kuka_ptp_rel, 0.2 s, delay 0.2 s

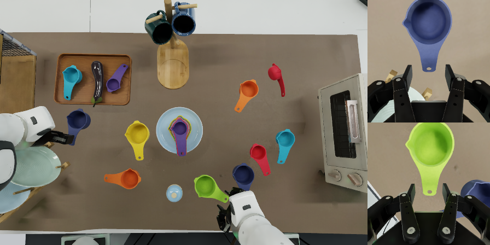R joints 38 -27 6 -166 8 149 -20, 262 -150 63, 8 15 -99, 86 -52 -1, 54. L joints -11 -5 7 -135 0 131 16, 489 420 90, -1 0 -100, -27 -96 0, 55. Camera 461 -5 753, 11 0 -99, 0 -100 0

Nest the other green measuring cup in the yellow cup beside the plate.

R: PTP_REL {A1 -0.11, A2 0.30, A3 0.34, A4 0.08, A5 -0.23, A6 0.05, A7 0.41}
R: GRIP(53.6)
L: GRIP(54.0)
